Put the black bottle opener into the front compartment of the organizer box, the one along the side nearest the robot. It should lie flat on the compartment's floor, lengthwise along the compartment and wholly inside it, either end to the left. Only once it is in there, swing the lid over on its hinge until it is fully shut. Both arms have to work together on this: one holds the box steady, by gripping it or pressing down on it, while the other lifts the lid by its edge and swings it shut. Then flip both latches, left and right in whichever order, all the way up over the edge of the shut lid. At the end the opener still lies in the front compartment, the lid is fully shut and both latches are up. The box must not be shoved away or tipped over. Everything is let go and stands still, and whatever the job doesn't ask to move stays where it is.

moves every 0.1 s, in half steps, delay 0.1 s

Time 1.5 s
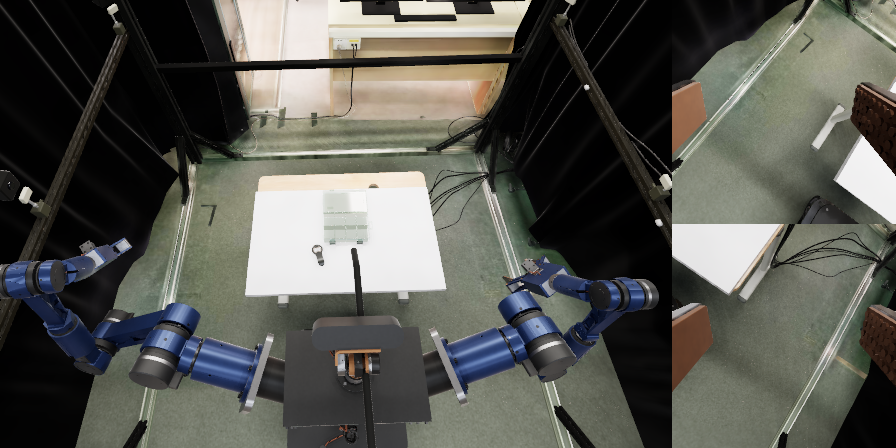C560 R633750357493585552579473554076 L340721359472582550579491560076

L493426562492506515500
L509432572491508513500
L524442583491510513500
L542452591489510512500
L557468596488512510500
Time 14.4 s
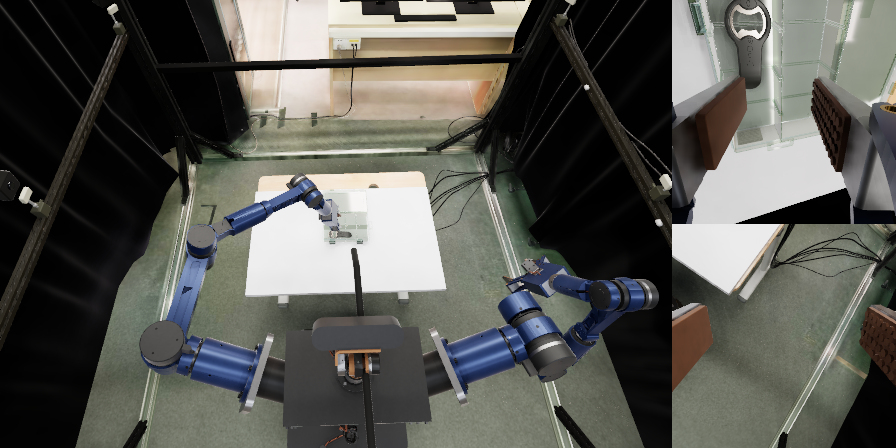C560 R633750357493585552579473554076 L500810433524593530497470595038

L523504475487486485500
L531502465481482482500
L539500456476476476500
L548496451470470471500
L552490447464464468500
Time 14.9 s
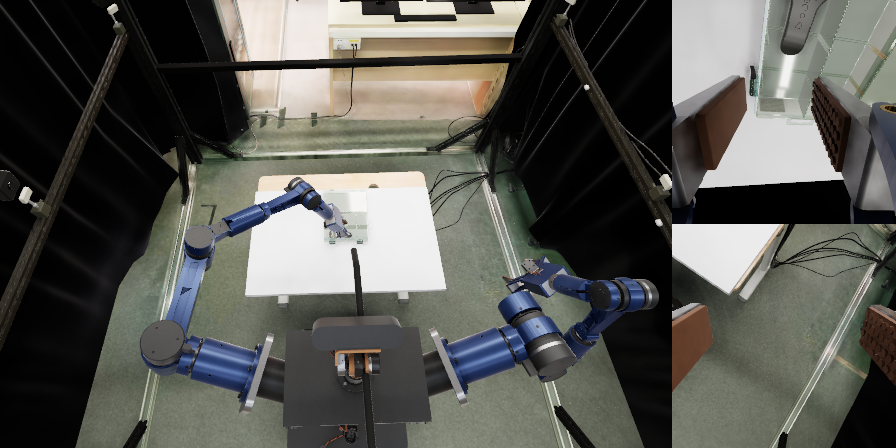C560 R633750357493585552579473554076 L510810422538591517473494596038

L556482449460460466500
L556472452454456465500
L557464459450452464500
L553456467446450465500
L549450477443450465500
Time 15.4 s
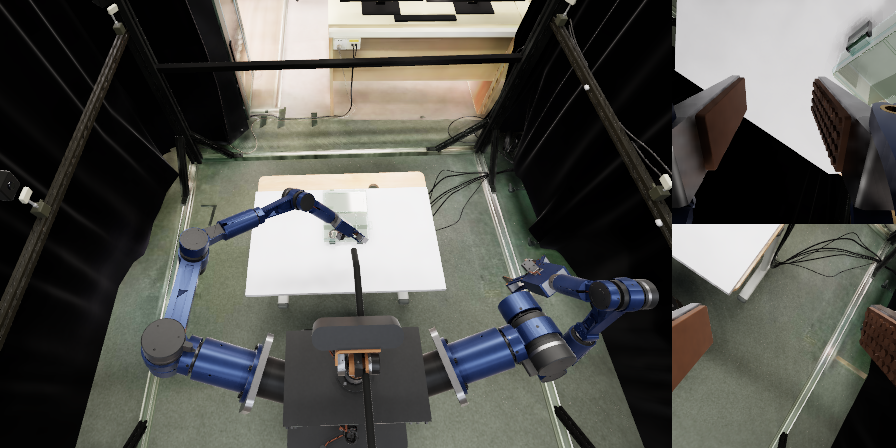C560 R633750357493585552579473554076 L526801410564577501442547566038

L543446489442448466500
L534446502440448467500
L525448513438450469500
L515452521440454473500
L509456529442456473500
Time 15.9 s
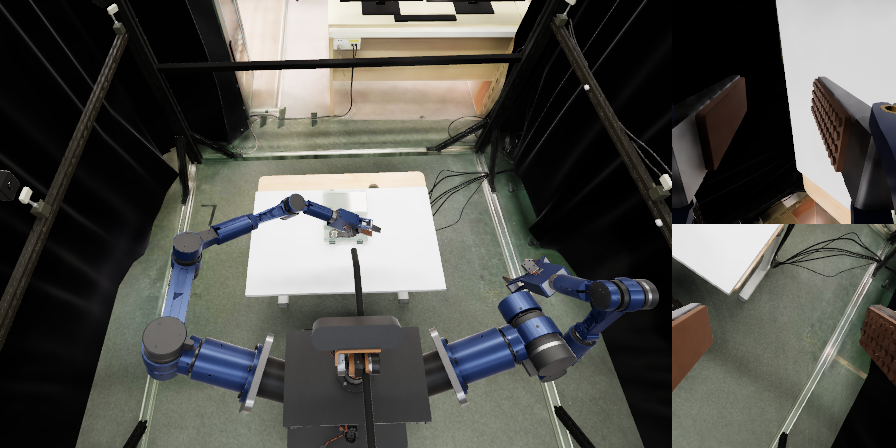C560 R633750357493585552579473554076 L535786412585553500447585497038

L503462534445460476500
L495470536448462479500
L492476536456468483500
L489484530462472483500
L491490526468478488500
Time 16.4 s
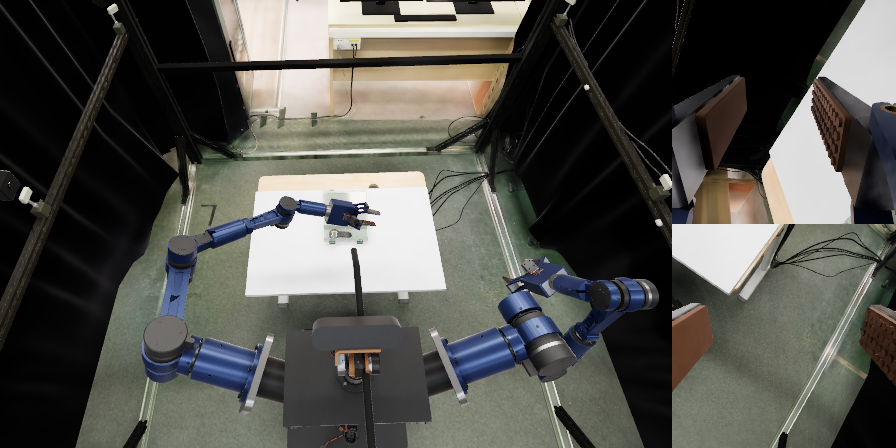C560 R633750357493585552579473554076 L534778421592537510475579445038

L492494518477486491500
L495496512488492495500
L498500504
hold
hold
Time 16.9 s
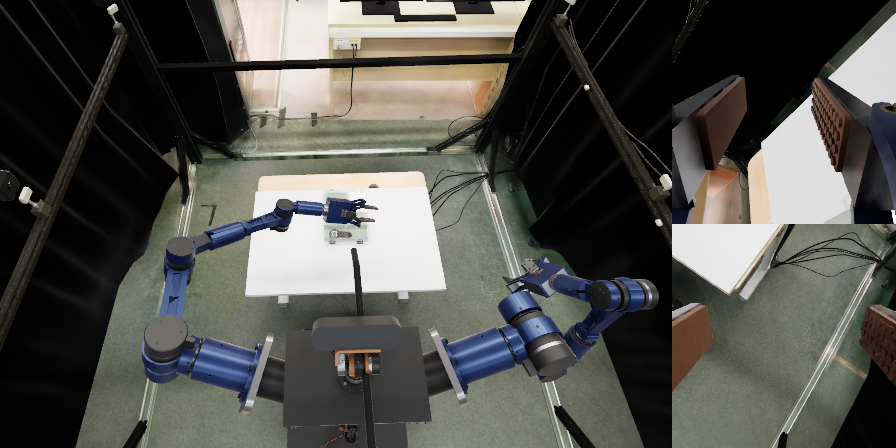C560 R633750357493585552579473554076 L533777423593534512482573434038

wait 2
L497500503499498498500
L496498511492492497500
L494500524481486493500
L492500531471482488500
L487502540461476486500
L481506551453470482500
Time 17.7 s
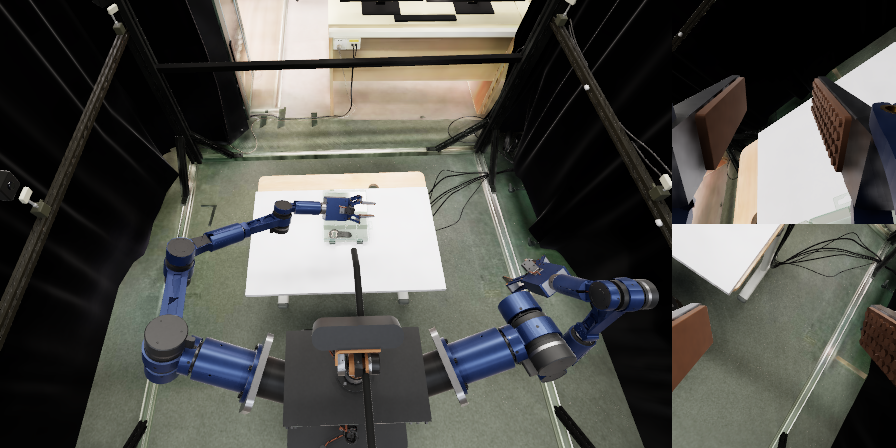C560 R633750357493585552579473554076 L531777430594530519499557418038

L473510558449466478500
L466518564444462475500
L457526569437460473500
L451536569435460471500
L442546571434458467500
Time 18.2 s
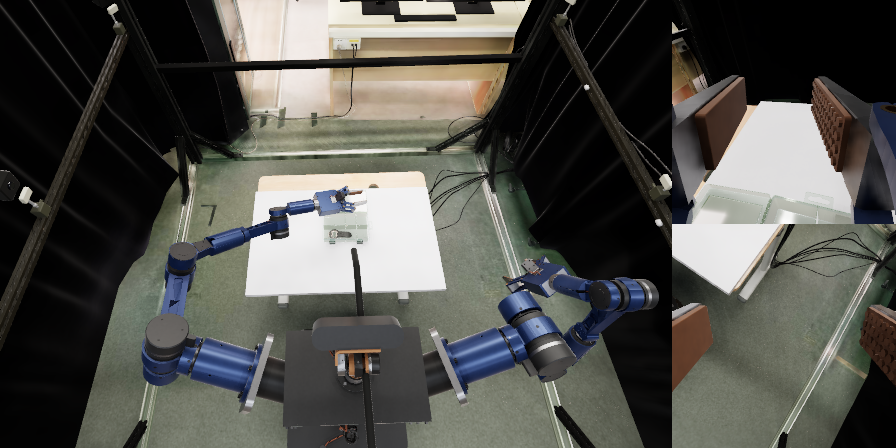C560 R633750357493585552579473554076 L521783448589523539539501408038

L435554569433456465500
L430562560433456465500
L428568551433456463500
L424574547436456463500
L425578538437458464500
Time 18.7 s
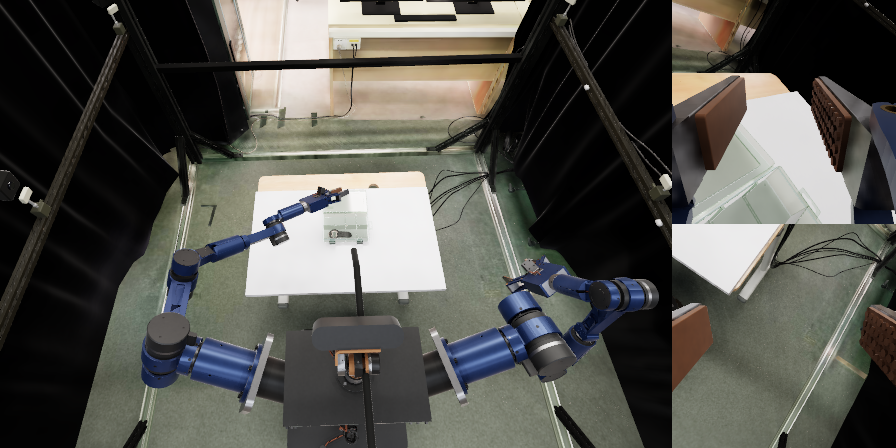C560 R633750357493585552579473554076 L501800465576525560559434453038

L427578529442460463500
L432574519450462467500
L435574511453464470500
L446564505460468472500
L453558501465472475500
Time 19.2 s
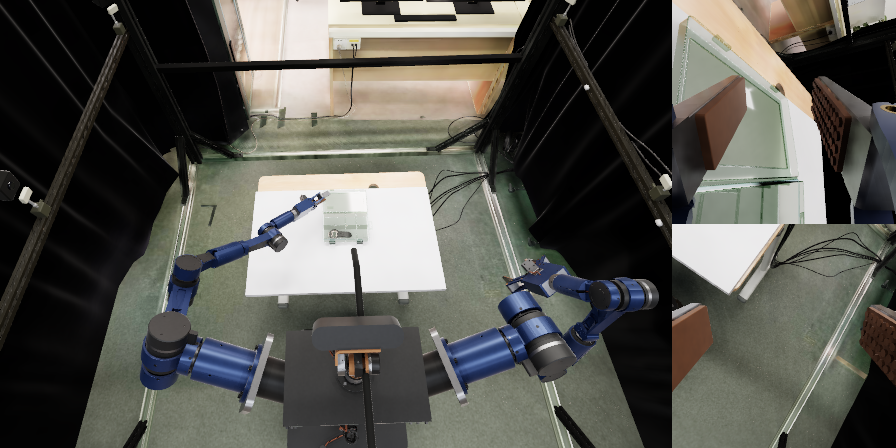C560 R633750357493585552579473554076 L483819470562534570539408510038

L463546500472478480500
L475534498483484486500
L486518499491492492500
L496508498495498497500
hold
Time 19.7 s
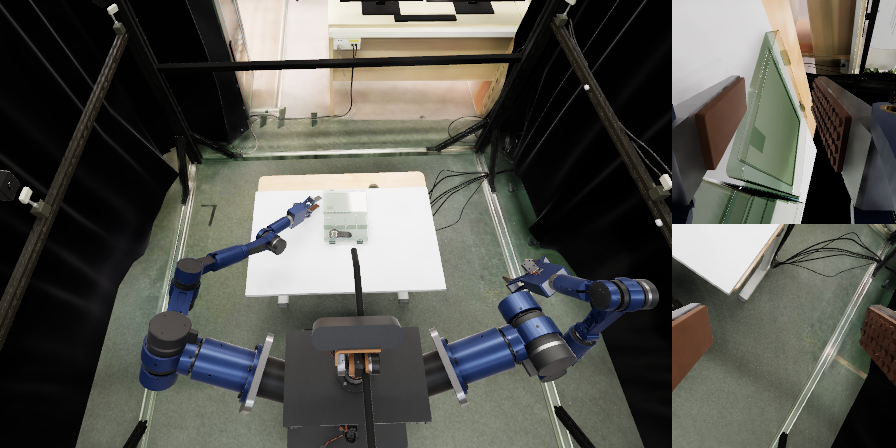C560 R633750357493585552579473554076 L477827469558539572525408529038

hold
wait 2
R501498504501502502500
R506492513504506510500
R512482526507512520500
R518474542511520528500
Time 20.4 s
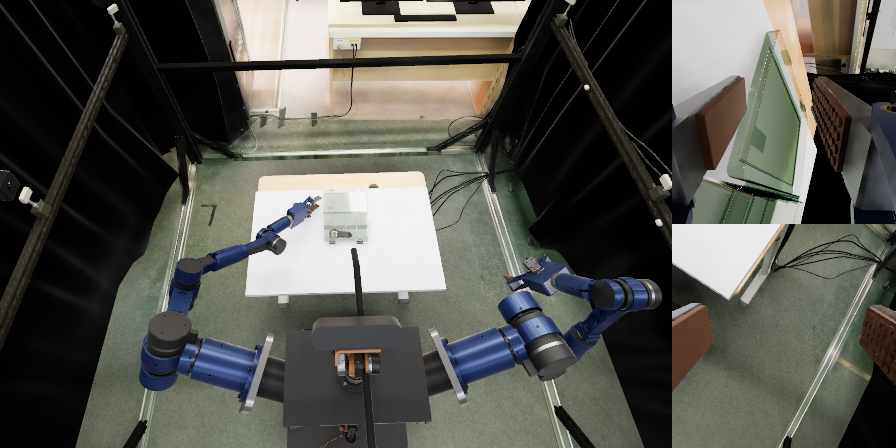C560 R634748360490583554584478550076 L477827469558539572525408529038

R527468553513524536500
R535464559514528546500
R542460570516532555500
R551460577514534562500
R562466578511536567500
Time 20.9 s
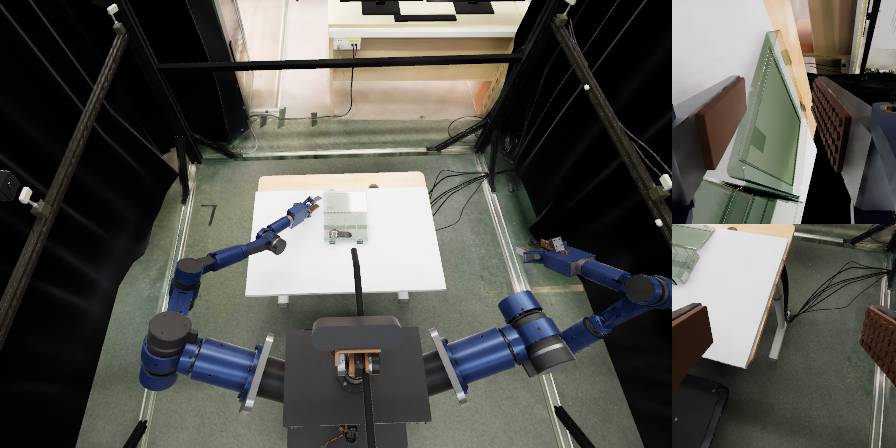C560 R644739376474569568596511525076 L477827469558539572525408529038

R566466583510536573500
R572478586506534580500
R573490590502532582500
R571500595501530587500
R567514598496526590500
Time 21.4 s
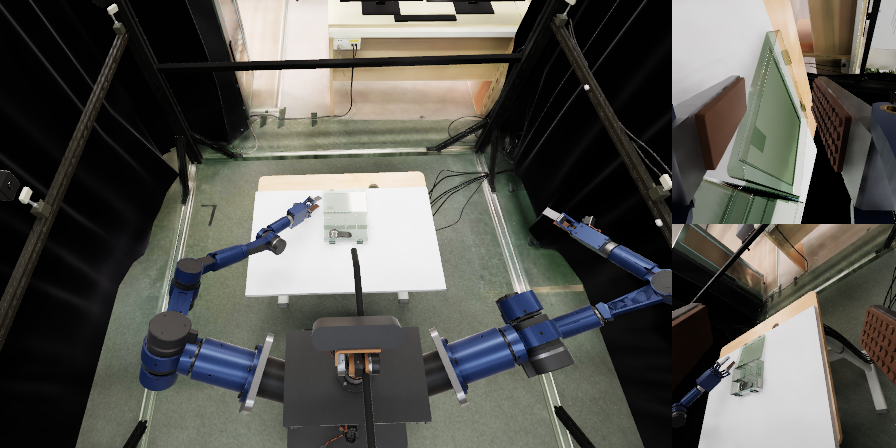C560 R665733402459535584560580496076 L477827469558539572525408529038

R556528602492522589500
R544538602489518586500
R528546603488514584500
R512554606485510584500
R494558603483504578500
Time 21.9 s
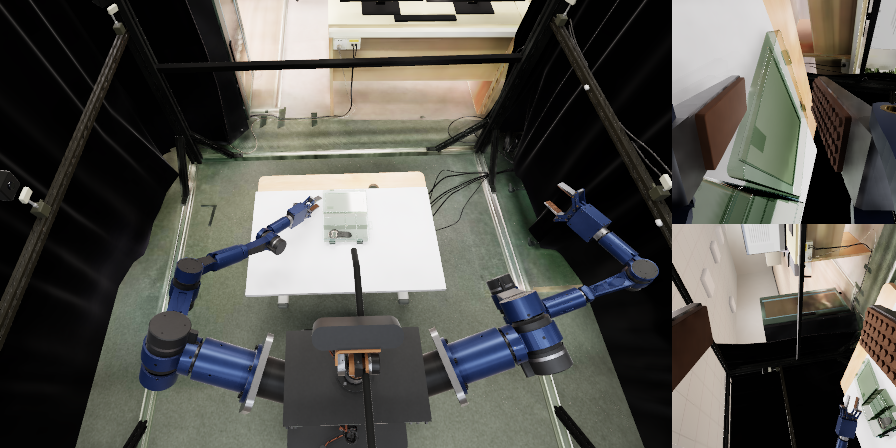C560 R676745430455509589480596480076 L477827469558539572525408529038

R478556601482502571500
R468552591482500565500
R458548583484498558500
R452544576483496551500
R453534562486494541500
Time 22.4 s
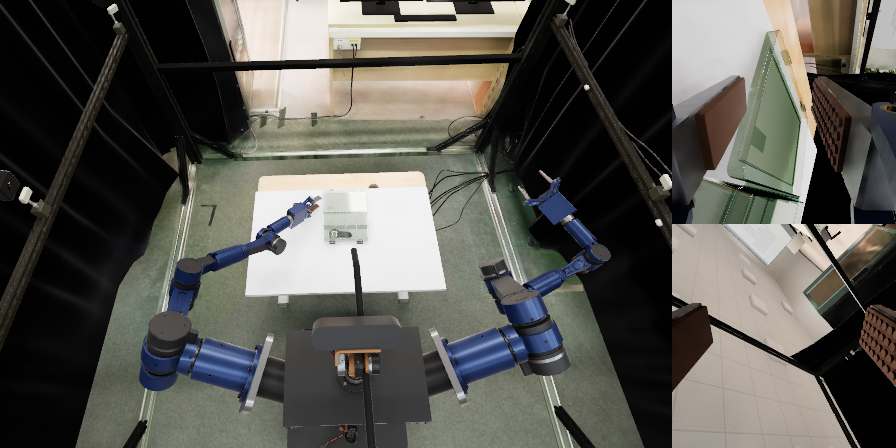C560 R667759454453497588430563466076 L477827469558539572525408529038

R460524548488496532500
R466518534491496523500
R480510520496498514500
R495502507
R498500501
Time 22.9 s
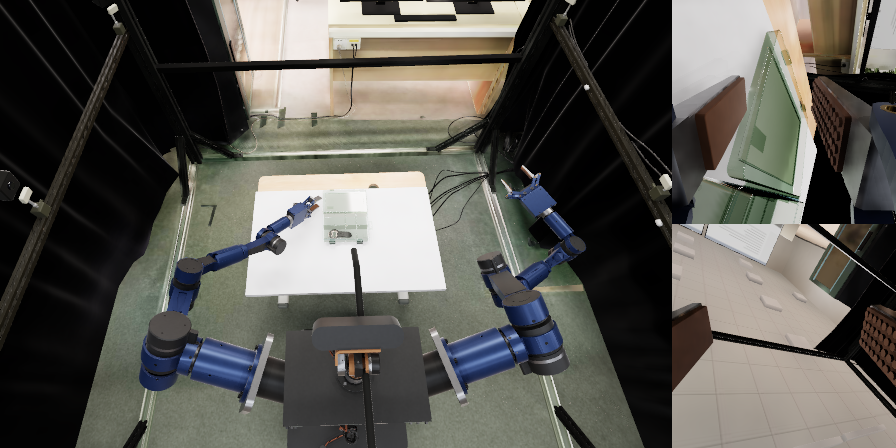C560 R660764463452494587421546460076 L477827469558539572525408529038

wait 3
R501500504
R506498513500502506500
R512494526500506513500
R518492540499510520500
R522492550498512528500
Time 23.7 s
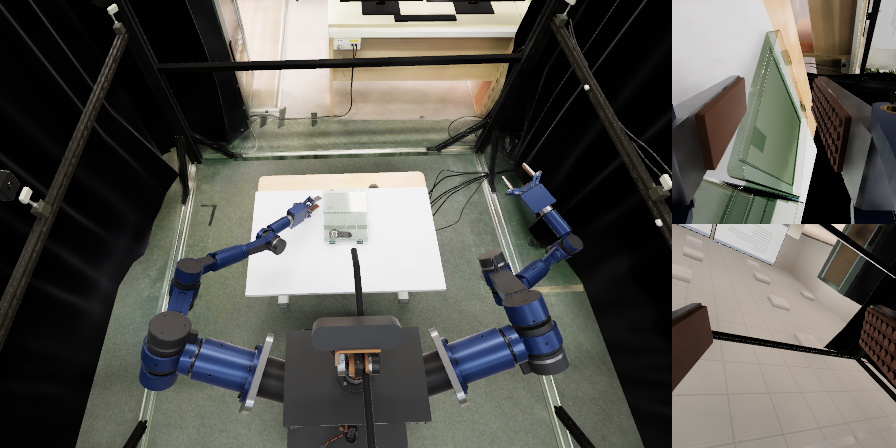C560 R662763468457491590415538463076 L477827469558539572525408529038

R525492560498514534500
R529498567494516539500
R530504575493518543500
R528512579491518550500
R522524581487518556500
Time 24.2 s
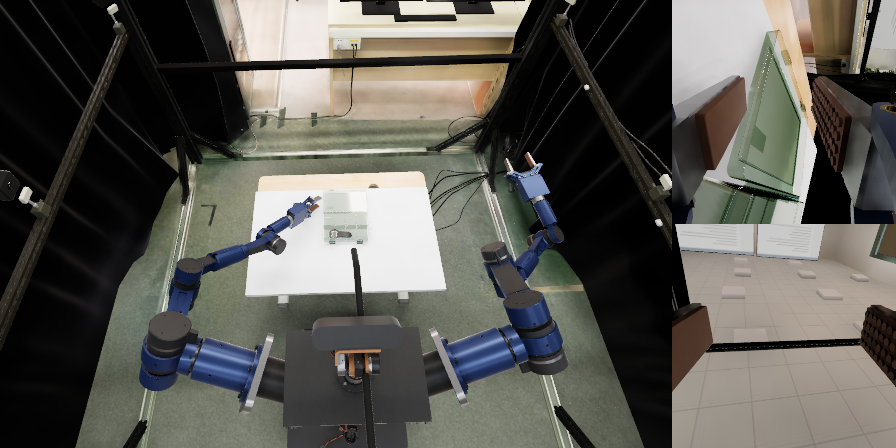C560 R670764487478483596403499477076 L477827469558539572525408529038

R514538580484518558500
R501552578481516561500
R486570576477516565500
R464582571474514568500
R437594562469510569500
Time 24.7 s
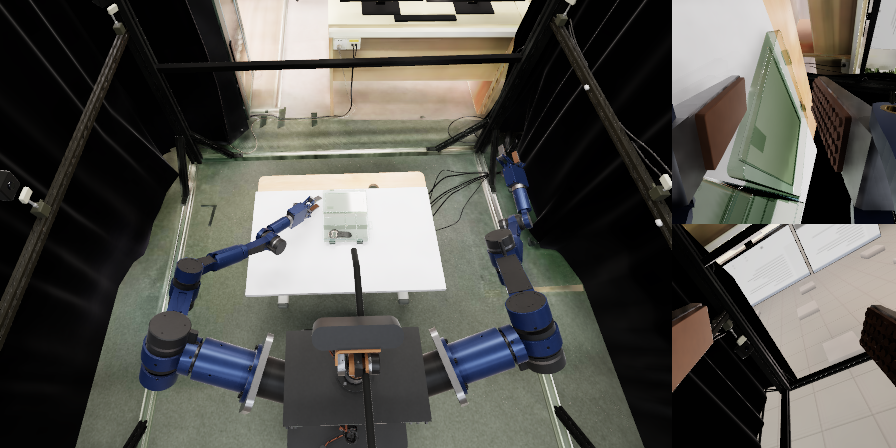C560 R669782508501499600420440500076 L477827469558539572525408529038

R410600549467508568500
R386606533461508568500
R357608515458504565500
R337600492456500559500
R316592471452498557500
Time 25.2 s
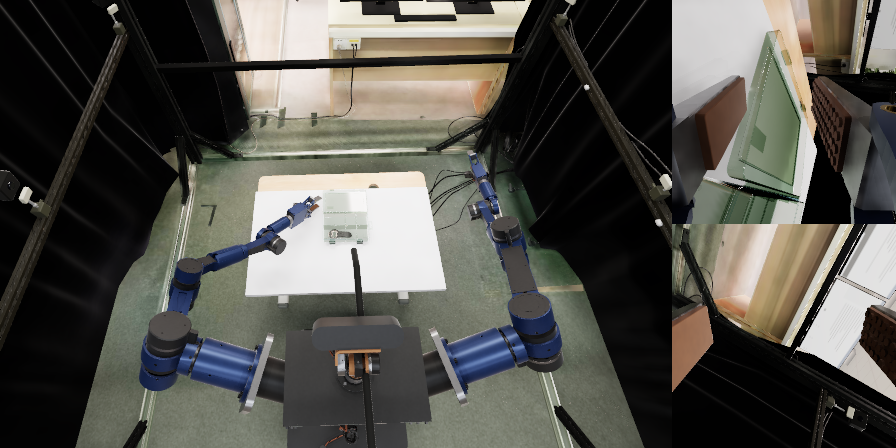C560 R636813514495538592471411535076 L477827469558539572525408529038

R305578446448496553500
R300562424448494547500
R304546405449492542500
R313534387449490536500
R325514377452488531500
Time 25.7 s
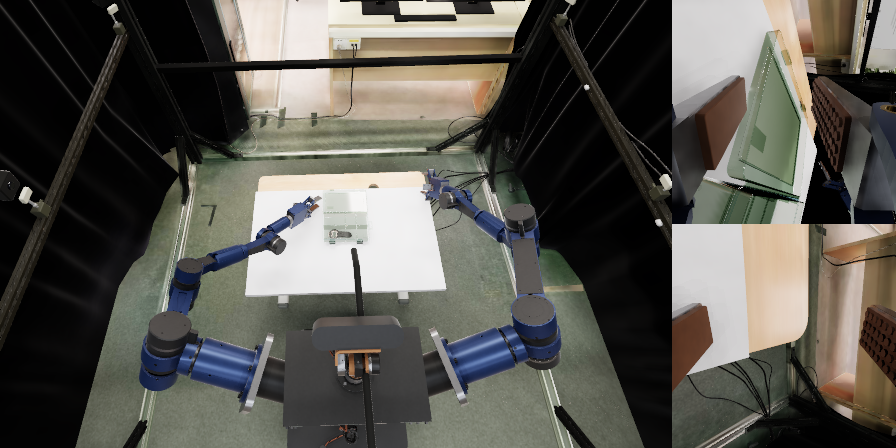C560 R584830490467571562503435576076 L477827469558539572525408529038

R345502367456486525500
R362494365457486521500
R387488373461488516500
R405484378467488510500
R428480396472488508500
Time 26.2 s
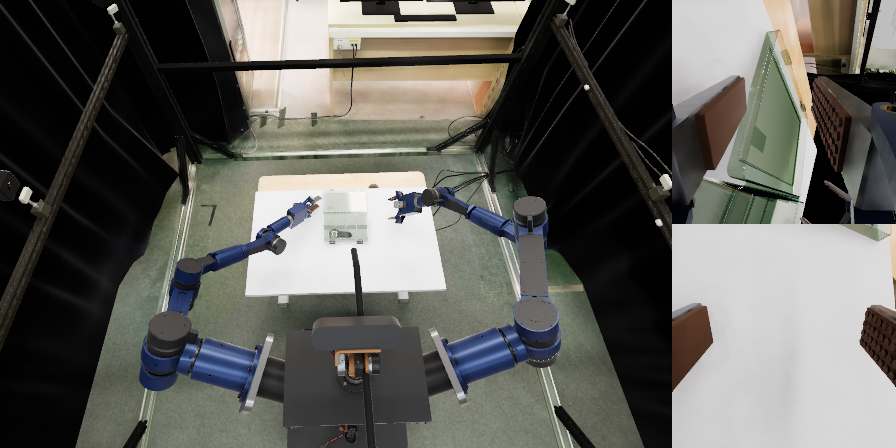C560 R551829457449581529502467595076 L477827469558539572525408529038

R447482417478490506500
R465486441484494503500
R481492466491496502500
R494496490
hold
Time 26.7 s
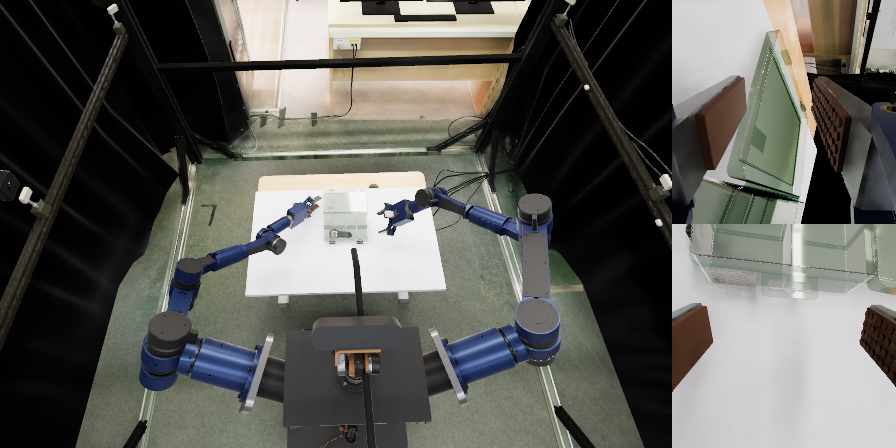C560 R540826439445582512497483599076 L477827469558539572525408529038

hold
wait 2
R487516506
R462544511
R460550508
R477526498
